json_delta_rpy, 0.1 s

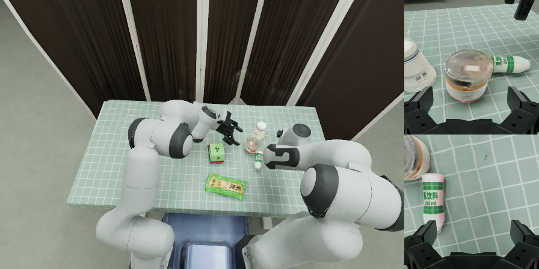R 420 -341 116, 14 -3 -99, -22 -98 0, 85. L 555 -163 91, -20 -84 -50, -97 23 1, 85. Camera -126 46 1135, 55 0 -83, 4 -100 2

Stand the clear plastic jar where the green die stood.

{"right": {"position": {"x": 0.4, "y": 0.0, "z": 0.3}}, "left": {"position": {"x": -0.4, "y": -0.2, "z": -0.3}}}
